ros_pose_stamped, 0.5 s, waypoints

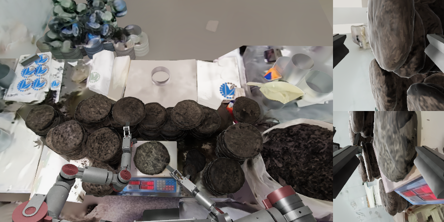R 294 -33 264, 68 62 -39, -30 -26 -92, 63. L 559 204 289, 91 4 -40, -40 -1 -92, 81. Camera 13 -15 1502, 47 -1 -88, -5 -100 -1
right_pose: {position: {x: 0.2941, y: -0.0333, z: 0.2637}, orientation: {x: -0.761, y: 0.341, z: -0.220, w: 0.505}}
right_gripper: {position: 0.0630}
left_pose: {position: {x: 0.5590, y: 0.2038, z: 0.2894}, orientation: {x: -0.604, y: 0.580, z: -0.376, w: 0.397}}
left_gripper: {position: 0.0814}

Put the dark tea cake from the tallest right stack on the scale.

right_pose: {position: {x: 0.2734, y: -0.0966, z: 0.3243}, orientation: {x: -0.779, y: 0.306, z: -0.205, w: 0.508}}
right_gripper: {position: 0.0826}
left_pose: {position: {x: 0.5148, y: 0.2155, z: 0.3381}, orientation: {x: -0.617, y: 0.588, z: -0.359, w: 0.381}}
left_gripper: {position: 0.0822}
